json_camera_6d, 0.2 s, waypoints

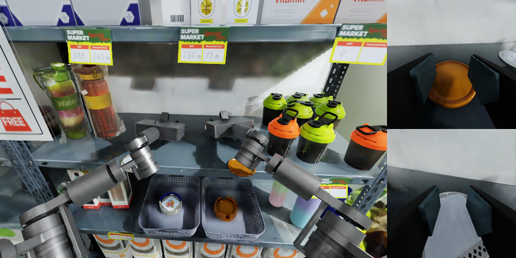R 99 -29 776, -30 -20 93, 95 -15 27, 35. L -93 -21 742, 20 -21 96, 98 12 -18, 42. Base. Camera 777, 0 -87 -50
{"right": {"position": [0.099, -0.029, 0.776], "rotation": [-0.089, -0.969, -0.230, 0.951, -0.151, 0.270], "gripper": 0.035}, "left": {"position": [-0.093, -0.021, 0.742], "rotation": [0.078, -0.971, -0.227, 0.977, 0.120, -0.178], "gripper": 0.042}, "base": [0.000, 0.000, 0.000]}

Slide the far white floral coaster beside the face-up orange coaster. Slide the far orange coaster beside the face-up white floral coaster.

{"right": {"position": [0.098, -0.025, 0.781], "rotation": [-0.091, -0.966, -0.240, 0.950, -0.156, 0.271], "gripper": 0.033}, "left": {"position": [-0.092, -0.021, 0.754], "rotation": [0.079, -0.971, -0.227, 0.976, 0.121, -0.179], "gripper": 0.034}, "base": [0.000, 0.000, 0.000]}
